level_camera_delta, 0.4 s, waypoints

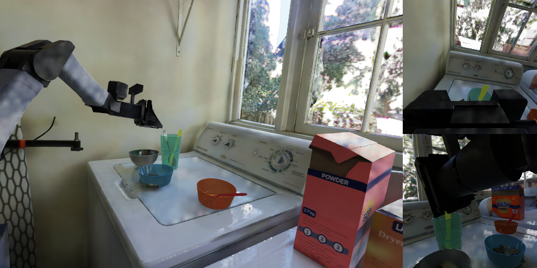R -170 115 879, 81 14 57, 59 -19 -79, 32. Camera 293, 1 15 99, 100 -8 0

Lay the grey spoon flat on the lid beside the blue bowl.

R517519514507502489496
